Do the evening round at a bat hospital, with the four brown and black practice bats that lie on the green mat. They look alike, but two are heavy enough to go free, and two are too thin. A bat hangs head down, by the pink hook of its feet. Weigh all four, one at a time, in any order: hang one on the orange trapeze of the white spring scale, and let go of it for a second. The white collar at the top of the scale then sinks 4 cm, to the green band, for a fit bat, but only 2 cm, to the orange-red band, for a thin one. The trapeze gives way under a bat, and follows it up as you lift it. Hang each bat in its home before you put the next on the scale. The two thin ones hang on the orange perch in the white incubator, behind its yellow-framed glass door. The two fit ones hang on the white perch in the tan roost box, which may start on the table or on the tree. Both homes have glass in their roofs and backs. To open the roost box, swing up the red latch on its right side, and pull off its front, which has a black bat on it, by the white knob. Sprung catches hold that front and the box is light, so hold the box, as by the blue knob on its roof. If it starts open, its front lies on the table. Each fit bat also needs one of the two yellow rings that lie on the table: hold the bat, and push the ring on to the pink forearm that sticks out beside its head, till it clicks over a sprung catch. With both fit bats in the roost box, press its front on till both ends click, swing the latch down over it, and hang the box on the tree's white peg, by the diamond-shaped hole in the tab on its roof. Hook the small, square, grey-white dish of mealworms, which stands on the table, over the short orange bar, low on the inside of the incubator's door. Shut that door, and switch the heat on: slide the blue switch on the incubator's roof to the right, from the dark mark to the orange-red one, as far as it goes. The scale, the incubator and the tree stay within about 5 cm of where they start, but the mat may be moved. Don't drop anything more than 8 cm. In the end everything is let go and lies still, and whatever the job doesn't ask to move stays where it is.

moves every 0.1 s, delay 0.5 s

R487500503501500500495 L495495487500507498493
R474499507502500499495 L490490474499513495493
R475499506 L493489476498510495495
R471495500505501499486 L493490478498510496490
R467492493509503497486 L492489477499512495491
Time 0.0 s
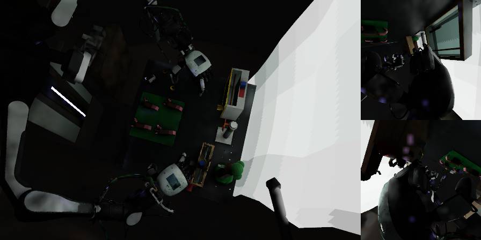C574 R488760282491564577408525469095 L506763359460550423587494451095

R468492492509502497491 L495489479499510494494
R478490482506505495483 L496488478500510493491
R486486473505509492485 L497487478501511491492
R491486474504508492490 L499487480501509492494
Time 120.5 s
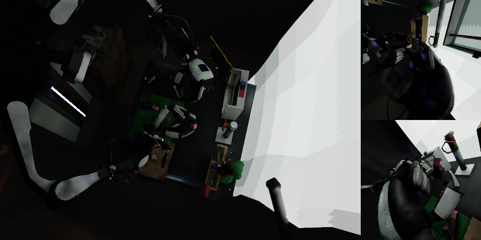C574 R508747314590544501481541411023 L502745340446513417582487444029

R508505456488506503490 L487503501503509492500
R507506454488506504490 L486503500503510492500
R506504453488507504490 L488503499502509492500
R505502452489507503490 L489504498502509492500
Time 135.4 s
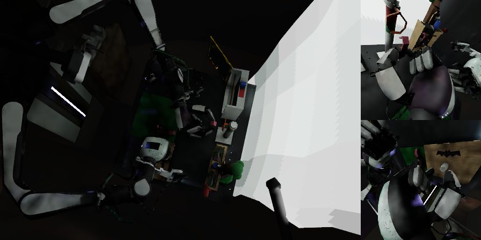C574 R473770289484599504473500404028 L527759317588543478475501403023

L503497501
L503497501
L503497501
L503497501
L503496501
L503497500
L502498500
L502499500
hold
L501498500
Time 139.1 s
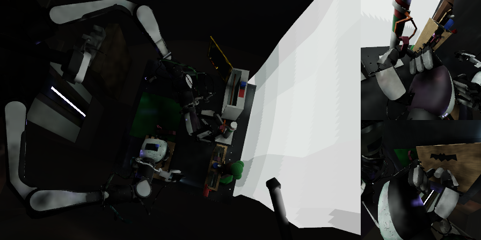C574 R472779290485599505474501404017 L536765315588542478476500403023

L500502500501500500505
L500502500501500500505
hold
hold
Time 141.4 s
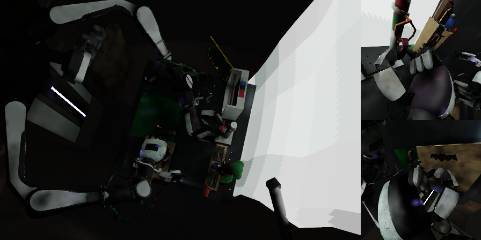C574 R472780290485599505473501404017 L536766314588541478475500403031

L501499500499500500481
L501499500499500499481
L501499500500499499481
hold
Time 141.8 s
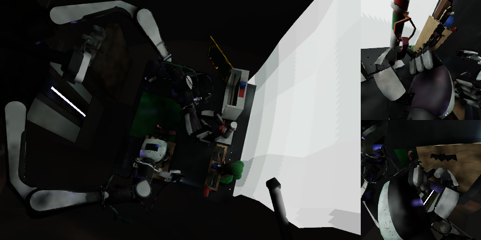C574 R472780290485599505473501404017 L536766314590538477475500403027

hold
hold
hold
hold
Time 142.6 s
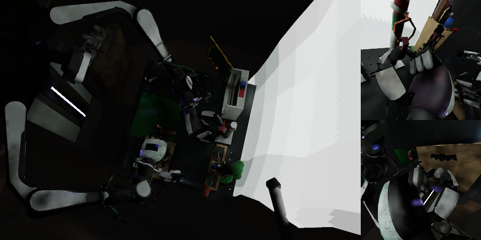C574 R472780290485599505473501404017 L536766314590537477475500403023

R498474503505495482490 L497481503
R497478503505496482490 L493487504
R497480502504498483490 L489493504
R497480501503499483490 L487496504
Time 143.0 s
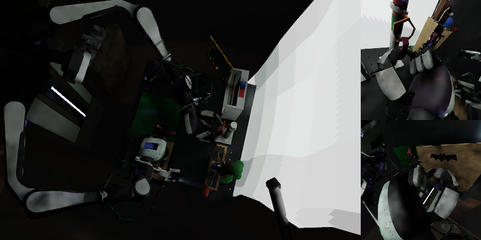C574 R471776290485599503475500403017 L536764314590538478476501403023

R501479498503500483490 L480499506
R503479496503500482490 L474500507
R507480492503501482490 L475502516499502502490
R508481490503501483490 L479501524498502503490
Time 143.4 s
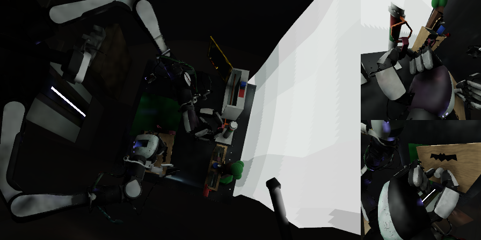C574 R472767293511599509485510402017 L534758315590538478476500403023

R512484485502502482490 L494499534498502503490
R515484483501502482490 L505497539498503504490
R517486479500503483490 L513493540500503504490
R519486476500504482490 L517491541501503504490
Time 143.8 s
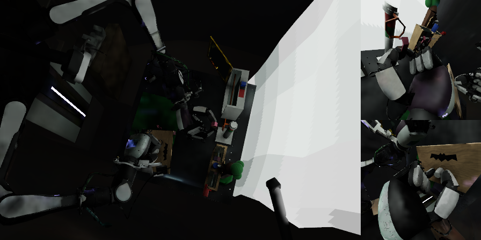C574 R474760293537592512492516402017 L527757317590537477475500403023

R521487476500505482490 L520491540504504505490
R521489478499505482490 L522493539506505507490
R522492482498505483490 L525496538508504507490
R523495486498506483490 L527497536508502508490
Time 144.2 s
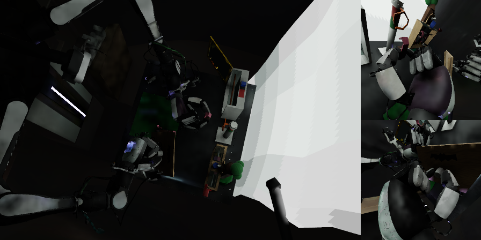C574 R478754288559580513497518402017 L523758327585544471471495405023

R524498490497506483490 L520497523505501503490
R524500494498506483490 L511494510
R525503498497506483490 L503497502
R526507501497506484490 L499499498
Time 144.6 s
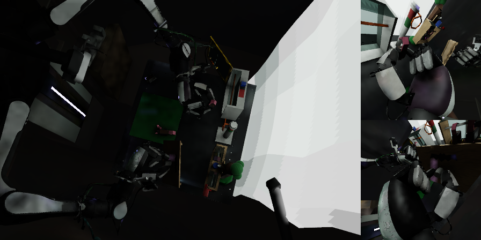C574 R486749279579561507496516401017 L528759340576557468464496407023

R526512506496506484490 L499499498
R526515509496507484490
R521518513496507487490
R517518515497506490490
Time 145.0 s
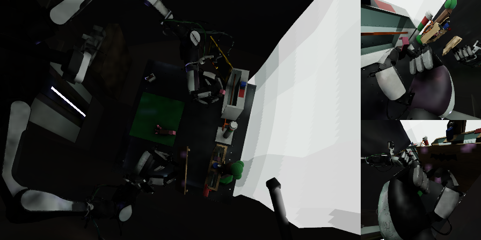C574 R495747275592539497492511401017 L535758349573562472464500407023

R513515514497505491490
R508508509499503495490
R506506507500502497490
R506503505498503495490
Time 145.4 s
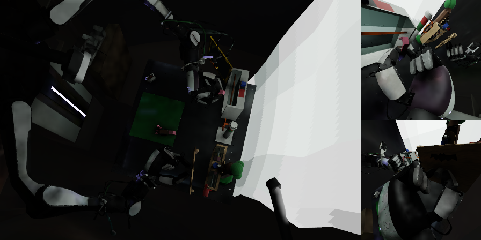C574 R504750275598515485484505401017 L534758349573562472464500407023

R506504504498504495490
R505505504499503496490
R505504505498503496490
R505503504498503495490
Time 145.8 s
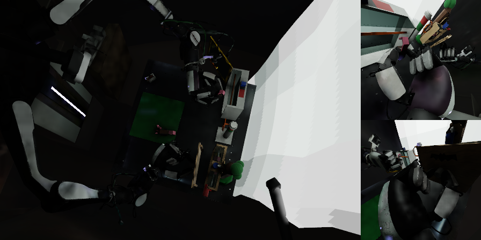C574 R508756279598505480480502402017 L534758349573562471463500407023

R505503504499503496490
R504501502500502497490
R502498501
R502496499
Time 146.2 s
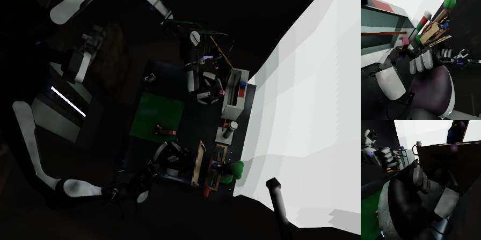C574 R509758281597499476476499403017 L534758349573562471463500407023

R502495498
R502495498
R502494497
R502494497
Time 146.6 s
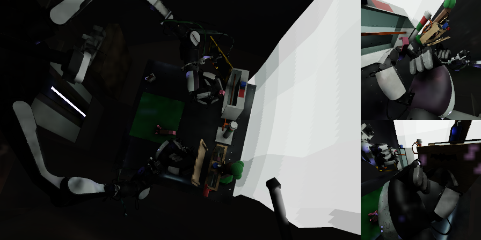C574 R510760282596495474474498404017 L534758349573562471463500407023

R502495497
R502495498
R502495498
R502495498
R502495498
R502495498
R501495498
R501497499
R501498499
R500498499
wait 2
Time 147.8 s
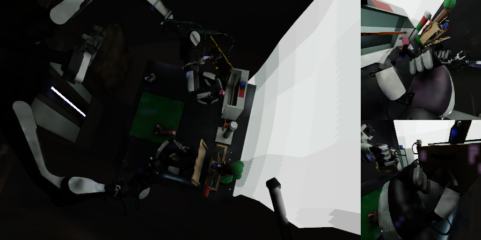C574 R510760282596494473473499404017 L534758349573562471463500407023

hold
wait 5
R506499499500500501490 L507502497
R511498497500501502490 L514504494
R512498496 L516505493
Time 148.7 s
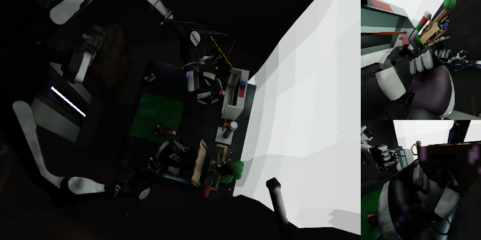C574 R511759282596494473473499404017 L534758349573562471463500407023

R511498496 L514505494
R510500497 L511505494
R510502499 L510504494
R507505500 L511504494
R503508501 L511504495
R502510501501500501490 L507506497
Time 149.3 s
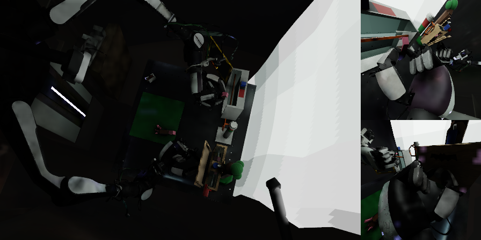C574 R514758280596496472472499404017 L538759347573561471463500407023

R502511501 L503508498
R504510501501501506490 L499509499
R504508500502501508490 L498510501
R504506499501502508490 L498508502
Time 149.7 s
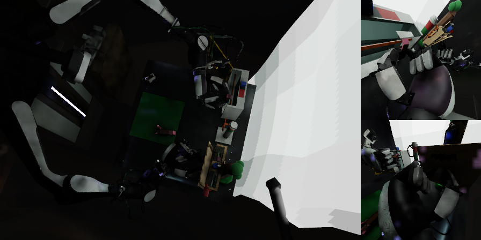C574 R516758279596494473473499404017 L542760345573561471463500407023

R504506499501502508490 L499505502
R504506498501501509490 L500504502
R504505498501501510490 L500504502
R504505498501501510490 L499504501
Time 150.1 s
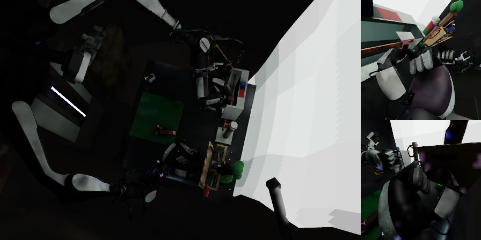C574 R517759279596495473473500404017 L543762344574561470463500407023

R502503498500501506490 L499503501
R501503498499501503490 L499503501
R500504499 L500503502
R500504500 L500503502
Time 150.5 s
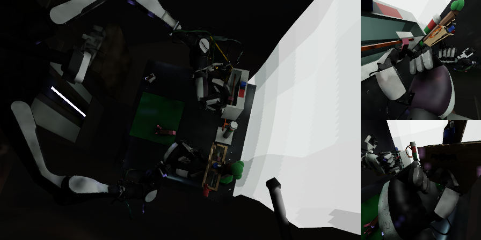C574 R518758279596504473473500404017 L543763344574561470463500407023

R500504500 L499503501
R499505500 L499503501
R499505500 L499503501
R500504500 L499503502
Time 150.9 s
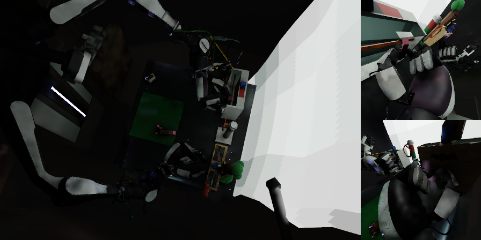C574 R519759279596510472472500404017 L543763344574561470463500407023

R500504500 L500503502
R500504500 L500503502
R500505500 L499503502
R500505500 L499503501
R499505500 L499503502
R500502500 L500503502501499501514
R501500500 L500503502501499501513
L499502501501500501510
L499502501500500501506
L493499504500500500505
R500502500 L487496506500500500505
L482495509
L482494511
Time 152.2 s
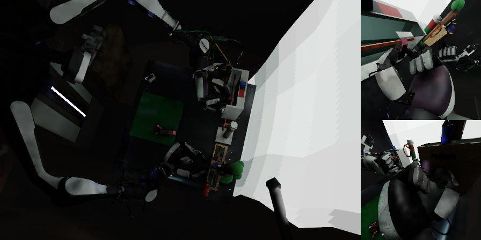C574 R519758279596510472472500404017 L543763344573561470463500407025

L476491515
L470489517
L478492514
L479490503501501504500
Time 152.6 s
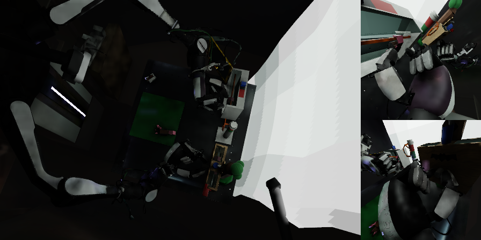C574 R519758279596511472472499404017 L540762344573561469462499408027

L476487494500502506500
L480487492499503504500
L488487482500503505500
L494488473501504507500
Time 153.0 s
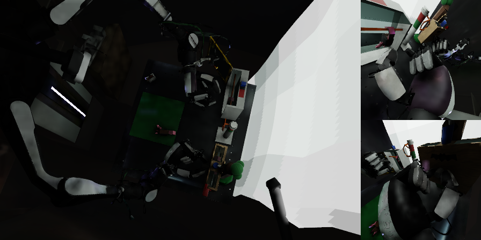C574 R519758279596511472472499404017 L531758347573561469462499408027

L497483466499505507500
L497480464500505506496
L499477465501503505500
L501474465501502504500
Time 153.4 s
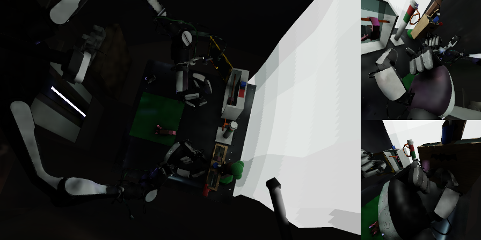C574 R519758279596511472472499404017 L522755345567566467458497409027

L501473467501501504500
L500472467502501504500
L500472467502501504500
L499473465502501504500
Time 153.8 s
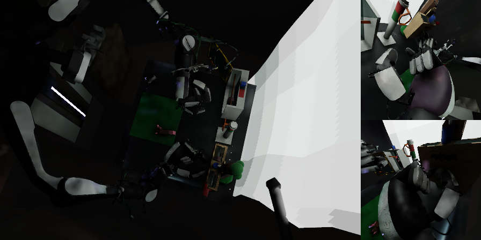C574 R519758279596511472472499404017 L521749334558574466454494411027

L497475464503500505500
L496476463503500505500
L495477461503500504507
L495480460504499505507
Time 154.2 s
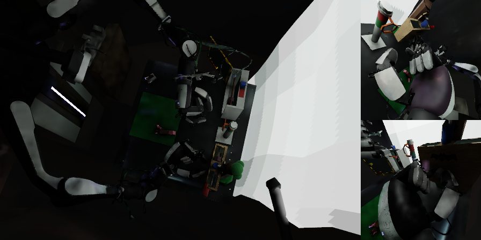C574 R519758279596511472472499404017 L521740322551580468454494411027

L494481459504498505500
L499486457503496504508
L503493456503495503508
L506498456503494503506
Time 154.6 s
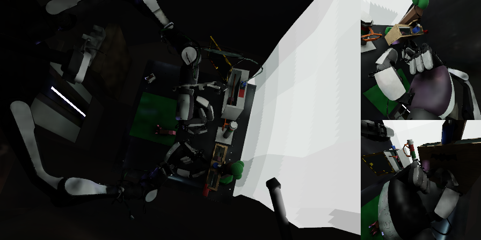C574 R519758279596511472472499404017 L521731311545585473456495410027

L506503457503494503505
L505507458502493503505
L503509464502494503500
L503514475501497502500
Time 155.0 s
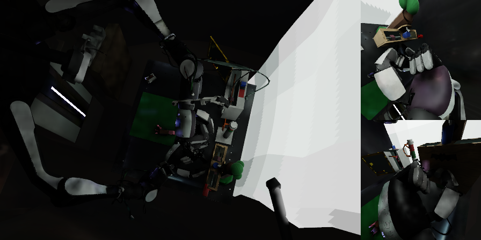C574 R519758279596511472472499404017 L520726297540590481462497408029

L503519485
L503519493
L505517498
L504514499
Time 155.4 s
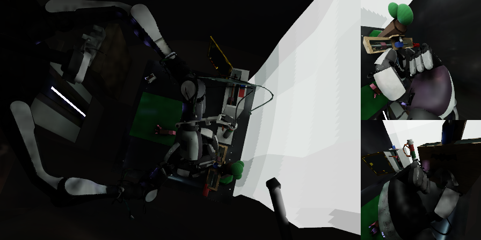C574 R519758279596511472472499404017 L524726283538592487471498404031

L504514500
L501511499
L501510499
L502509499
